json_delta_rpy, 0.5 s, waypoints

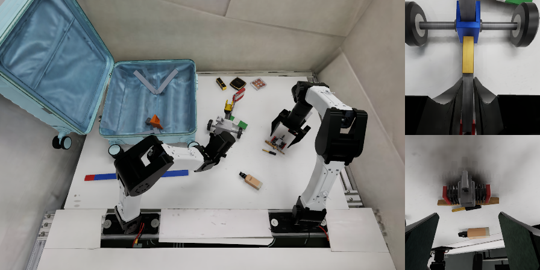R 333 -297 54, -13 11 -98, -69 -72 1, 83. L 326 -35 27, 79 -27 -55, -32 -95 -1, 14. Camera -115 39 850, 51 0 -86, -1 -100 -1

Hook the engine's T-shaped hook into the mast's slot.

{"right": {"position": {"x": 3.2, "y": 1.8, "z": -28.3}, "rotation": {"roll": -0.3, "pitch": -0.8, "yaw": 0.4}, "grip": 0.88}, "left": {"position": {"x": 0.8, "y": 0.8, "z": 0.5}, "rotation": {"roll": 0.0, "pitch": -0.1, "yaw": -0.3}, "grip": 0.00}}
